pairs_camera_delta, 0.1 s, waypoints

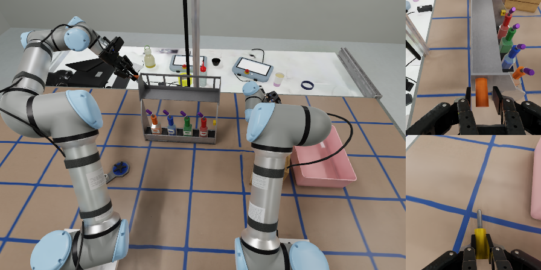R 394 -93 1242, 54 41 73, 25 76 -61, 18. L -337 -290 1059, 63 52 58, -6 77 -63, 36. Camera 949, 1 -63 -78

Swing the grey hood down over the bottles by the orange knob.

R: position x=+0 y=+0 z=+0 rotation rx=+0.1 ry=-0.4 rz=+0.3 grip=-18 | L: position x=+4 y=+0 z=+0 rotation rx=-0.2 ry=-0.2 rz=+0.3 grip=+1
